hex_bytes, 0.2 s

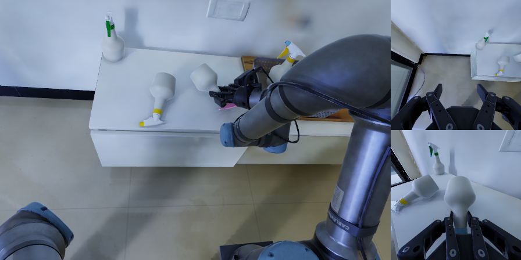R 196 684 621, -61 54 58, 69 0 73, 37. L -426 316 320, -7 88 48, 99 1 13, 88. Camera 734, 14 83 53, 99 -17 0

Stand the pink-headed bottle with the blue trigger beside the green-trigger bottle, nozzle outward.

80F8007FC800800800FFD800800800800800800000
